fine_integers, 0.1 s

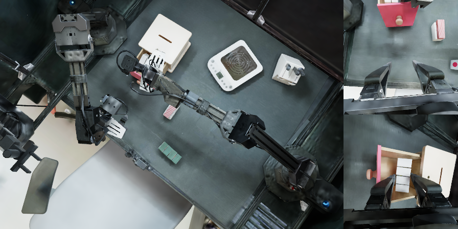R -2 202 79, 30 46 -84, 89 18 42, 38. L -222 185 81, 59 8 -80, 10 -99 -2, 56. Camera -243 -85 1218, 12 9 -99, 61 -79 0
-237,20165,7862,-17800,-23861,-8859,3833,-22247,18504,8093,-29306,-1363,-9709,5579

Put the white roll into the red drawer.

-425,20162,7961,-17800,-23861,-8858,5333,-22226,18521,8093,-29303,-1336,-9707,5616
